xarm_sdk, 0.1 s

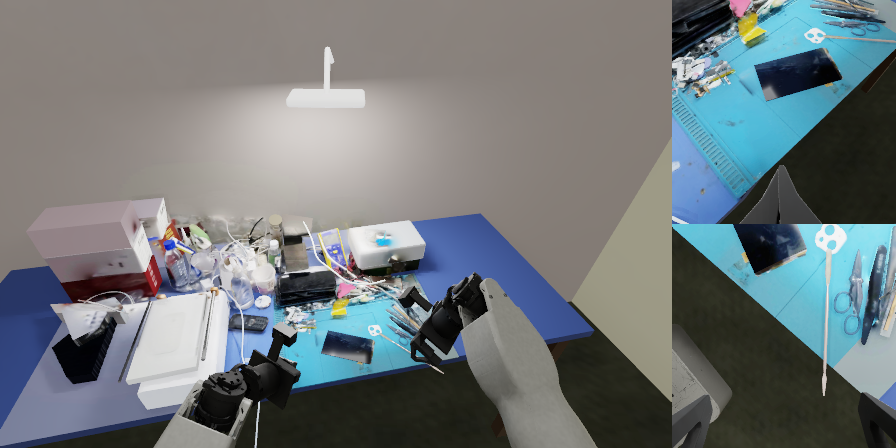R 607 -128 152, 20 28 -94, 80 -60 0, 89. L 545 162 149, 65 -40 -65, -52 -85 0, 0. Base. Camera 155 60 807, 81 2 -59, 2 -100 -1
right.set_servo_cartesian([606.7, -127.6, 152.2, -179.7, -20.1, 53.0])
right.set_gripper_position(843)
left.set_servo_cartesian([544.7, 162.2, 148.7, 179.7, -49.8, -31.4])
left.set_gripper_position(0)
base.move(0.0, 0.0, 0.0)

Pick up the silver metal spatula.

right.set_servo_cartesian([606.7, -127.5, 152.2, -179.8, -20.1, 53.0])
left.set_servo_cartesian([544.7, 162.2, 148.8, 179.7, -49.8, -31.4])
base.move(10.8, 0.0, 0.0)
